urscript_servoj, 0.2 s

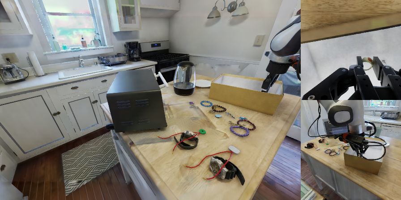R joints -33 10 -11 -135 0 152 -39, 389 -380 85, 8 -11 -99, 7 99 -10, 23. Camera 302 467 382, 71 -53 -47, -63 -78 -6
servoj([-0.5691, 0.1664, -0.2002, -2.3609, -0.0077, 2.6531, -0.6749])
rq_move(189)

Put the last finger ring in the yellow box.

servoj([-0.5845, 0.1966, -0.1846, -2.3586, 0.0437, 2.6977, -0.7160])
rq_move(255)
